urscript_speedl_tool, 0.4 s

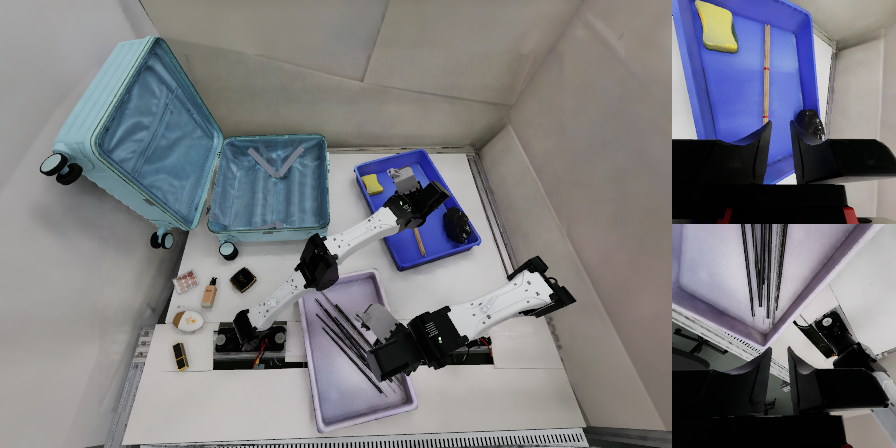R 161 782 93, -15 98 13, 64 0 77, 26. L 261 784 550, 19 55 81, 87 -48 13, 29. Camera 946, 0 86 52, 100 0 0

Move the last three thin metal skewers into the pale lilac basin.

speedl(in_tool([0.000, 0.000, 0.000, 0.00, 0.00, 0.00]), a=5) # right
rq_move(185) # right
speedl(in_tool([0.001, 0.002, -0.001, 0.00, 0.00, 0.00]), a=5) # left
rq_move(176) # left
